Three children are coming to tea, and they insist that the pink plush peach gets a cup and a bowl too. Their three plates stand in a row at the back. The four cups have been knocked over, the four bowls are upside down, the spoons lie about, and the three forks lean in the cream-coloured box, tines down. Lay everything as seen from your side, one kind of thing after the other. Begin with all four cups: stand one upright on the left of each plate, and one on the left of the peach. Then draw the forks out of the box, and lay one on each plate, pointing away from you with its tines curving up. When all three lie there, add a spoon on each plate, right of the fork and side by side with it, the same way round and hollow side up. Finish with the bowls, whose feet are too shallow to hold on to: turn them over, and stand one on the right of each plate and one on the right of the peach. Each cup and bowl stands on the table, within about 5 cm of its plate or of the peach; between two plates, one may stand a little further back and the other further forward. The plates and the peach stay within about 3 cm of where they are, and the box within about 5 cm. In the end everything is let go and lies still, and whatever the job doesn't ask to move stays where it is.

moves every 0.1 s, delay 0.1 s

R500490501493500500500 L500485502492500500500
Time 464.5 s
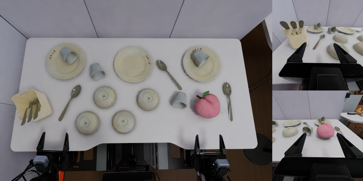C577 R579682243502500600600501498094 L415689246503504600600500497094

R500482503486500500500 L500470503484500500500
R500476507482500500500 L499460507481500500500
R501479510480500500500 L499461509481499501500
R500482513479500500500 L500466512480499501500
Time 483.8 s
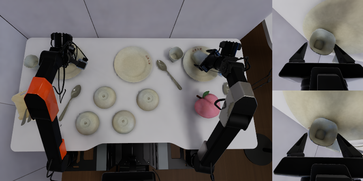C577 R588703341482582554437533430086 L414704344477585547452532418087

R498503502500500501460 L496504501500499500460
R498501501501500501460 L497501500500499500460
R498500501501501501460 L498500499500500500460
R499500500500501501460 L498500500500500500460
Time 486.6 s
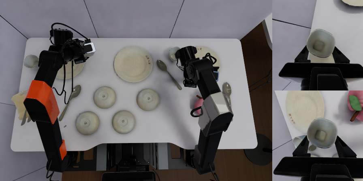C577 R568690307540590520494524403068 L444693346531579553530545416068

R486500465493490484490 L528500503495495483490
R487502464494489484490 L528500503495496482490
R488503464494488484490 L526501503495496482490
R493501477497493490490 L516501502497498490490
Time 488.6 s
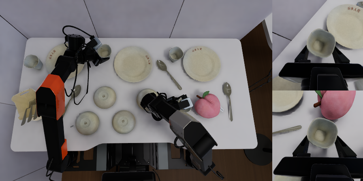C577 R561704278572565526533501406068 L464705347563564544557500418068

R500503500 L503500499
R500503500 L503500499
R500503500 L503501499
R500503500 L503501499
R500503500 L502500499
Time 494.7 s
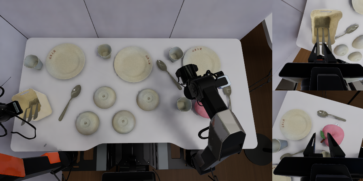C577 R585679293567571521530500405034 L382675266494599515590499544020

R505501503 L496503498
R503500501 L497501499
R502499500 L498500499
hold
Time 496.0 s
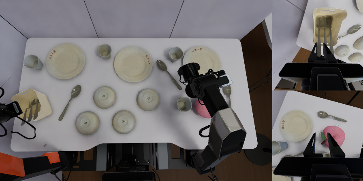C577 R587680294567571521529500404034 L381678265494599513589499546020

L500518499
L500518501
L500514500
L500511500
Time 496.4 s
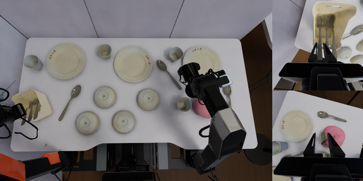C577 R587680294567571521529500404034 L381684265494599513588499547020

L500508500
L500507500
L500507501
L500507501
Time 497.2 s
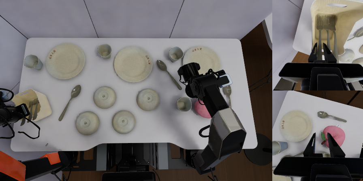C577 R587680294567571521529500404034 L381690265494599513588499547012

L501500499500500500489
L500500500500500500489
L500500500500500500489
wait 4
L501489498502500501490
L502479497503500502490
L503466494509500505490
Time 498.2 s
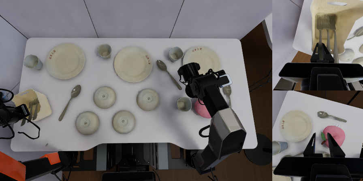C577 R587680294567571521529500404034 L381687264493599514588499547012

L505460491514500507490
L506461488518500509490
L506466488519500510490
L506473489518500509490
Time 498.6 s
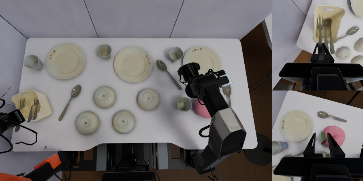C577 R587680294567571521529500404034 L383674261484594531588500547012

L506478490518501509490
L505484499513502507490
L505487505508502504490
L507495522505505502490
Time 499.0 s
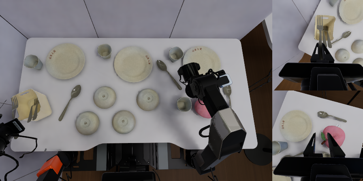C577 R587680294567571521529500404034 L385666258475584549589500546012

L510500533505508501490
L511503537504509501490
L512506536503508501490
L512506537503508501490
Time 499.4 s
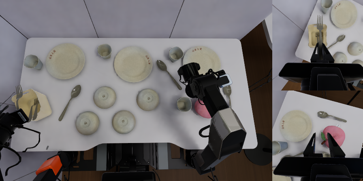C577 R587680294567571521529500404034 L388666270478580556593499538012

L512506538503508501490
L508504524502505501490
L508505524502505500490
L510507530503505500490
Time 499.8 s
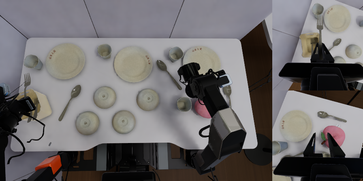C577 R587680294567571521529500404034 L392668281482578560595500530012

L512510537503507501490
L509508523501505501490
L508508522502504500490
L509510528503505500490
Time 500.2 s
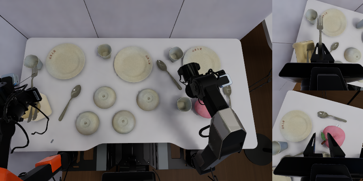C577 R587680294567571521529500404034 L395671292485576564597500523012

L511515535503507501490
L508512522501505500490
L508513521502505500490
L509515526503506500490
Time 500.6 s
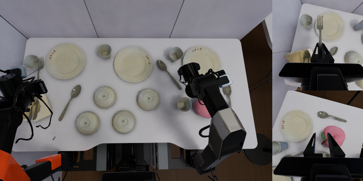C577 R587680294567571521529500404034 L398676302488573567598500517012

L511521532503507500490
L508517519501504500490
L508517517501504500490
L509520521503505500490
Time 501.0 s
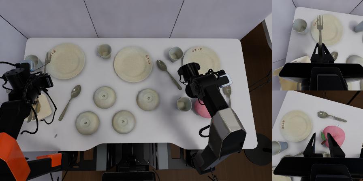C577 R587680294567571521529500404034 L400683311493571570599500511012

L510528526503506500490
L507522515500504500490
L505520511500504500490
L505519512503504500490
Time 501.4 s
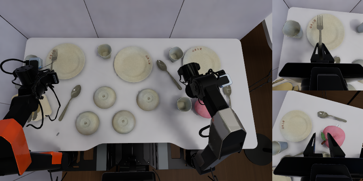C577 R587680294567571521529500404034 L403691318496570572600500506012

L505523512502503500490
L504523508
L504514507500503500490
L503509505
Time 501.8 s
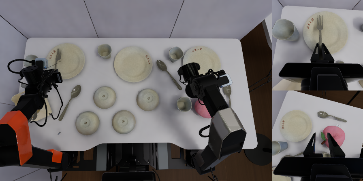C577 R587680294567571521529500404034 L404700322499569573600500502012

L502508503
L502509502
L502509502
L502508502
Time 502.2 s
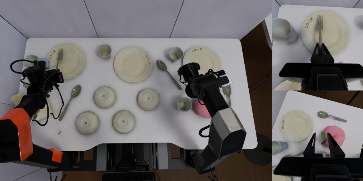C577 R587680294567571521529500404034 L404703323499568573600500501012

L502507502
L502507502
L502504502
L502501502
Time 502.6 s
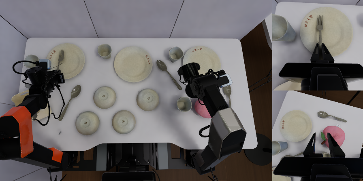C577 R587680294567571521529500404034 L404705323499568573600500501012

L502501501
L502501501
L502501501
L502500501
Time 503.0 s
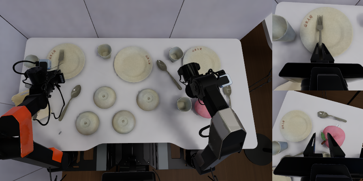C577 R587680294567571521529500404034 L404705323499568573600500501012

L502500501
hold
hold
hold
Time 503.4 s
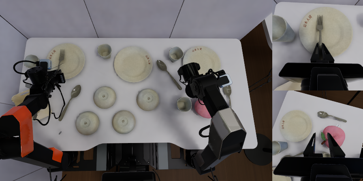C577 R587680294567571521529500404034 L404705324500568573600500501012

hold
L500500500501500500514
L500500500501500500513
L500500499500500500510
hold
L500492496
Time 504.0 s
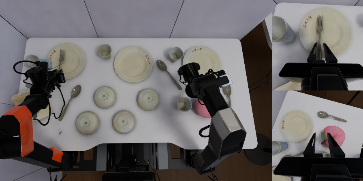C577 R587680294567571521529500404034 L405705324500568574600500501023

L500484493
L499469489497498500500
L498460486493495500500
L494455479489492499500
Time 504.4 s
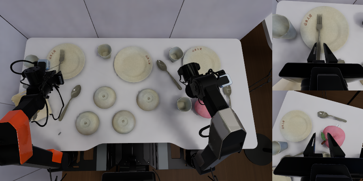C577 R587680294567571521529500404034 L405700319499572569600499502024

L492456473487490498500
L488465471488491498500
L486473471491492498500
L484478470491492498500
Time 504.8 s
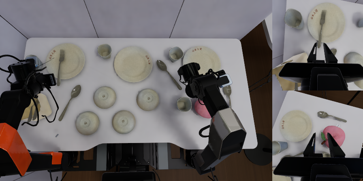C577 R587680294567571521529500404034 L402685307494584553599497515024

L488484479494494498500
L488485479495493498500
L487487471492492498500
L485485466490492498500
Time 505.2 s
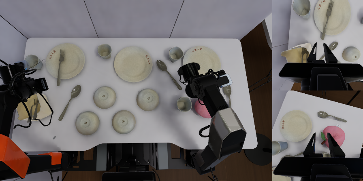C577 R587680294567571521529500404034 L398680298493589544597496522024

L489488479494494499500
L489493478496493499500
L488497470494492499500
L486498464493492499500
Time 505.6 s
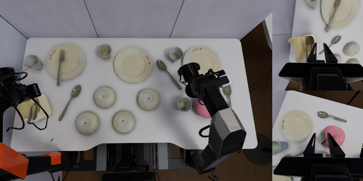C577 R587680294567571521529500404034 L394677286492594533595497532024

L489498473495494499500
L491496478494494499500
L492495480493495498500
L492493483494495498500
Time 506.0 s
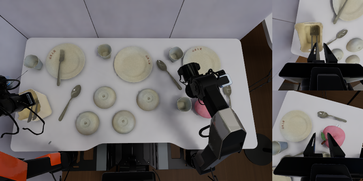C577 R587680294567571521529500404034 L391676277492596525592498538024

L492495486495495499500
L494496489496496499500
L495497491497497499500
L496498494
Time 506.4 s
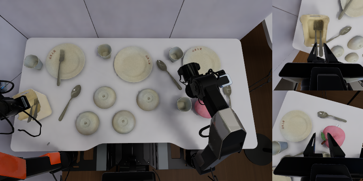C577 R587680294567571521529500404034 L389674272493598518590498543024

L496501496498499500500
L496504496497498500500
L496506495497498500500
L496507495497498499500
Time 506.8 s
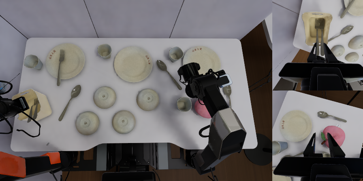C577 R587680294567571521529500404034 L388675270494599516590499544024

L497505496
L498502498
L498501499
hold
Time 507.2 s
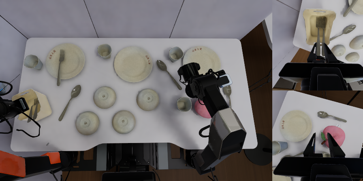C577 R587680294567571521529500404034 L387676269494599513589499546024

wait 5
L500505496
L499509491500499501500
L499515493
L499517498
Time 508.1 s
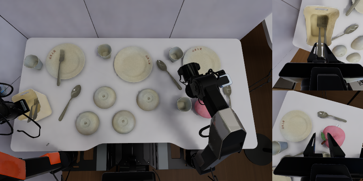C577 R587680294567571521529500404034 L387680267493599514589500546024

L499518500
L499514500
L500511500
L500508500
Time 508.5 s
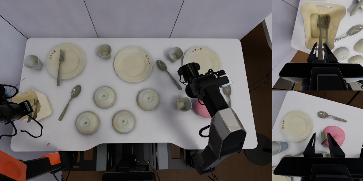C577 R587680294567571521529500404034 L386685268494599513589500546024

L500508499
L499507500
L499507500
L499507500
